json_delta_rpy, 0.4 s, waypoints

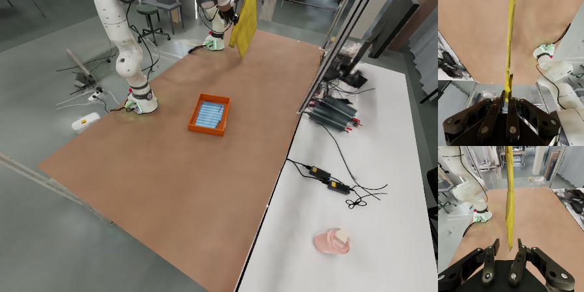R 330 77 419, -2 70 -72, 100 2 -1, 50. L 334 312 608, -2 62 -79, -100 -2 0, 11. Camera 873 -1142 877, -24 53 -81, 88 48 5

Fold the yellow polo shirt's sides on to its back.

{"right": {"position": {"x": 0.6, "y": 1.6, "z": -0.5}, "rotation": {"roll": 0.5, "pitch": 0.0, "yaw": 0.2}}, "left": {"position": {"x": 0.2, "y": 0.1, "z": 0.2}, "rotation": {"roll": 0.0, "pitch": 0.0, "yaw": 0.1}, "grip": 0.00}}
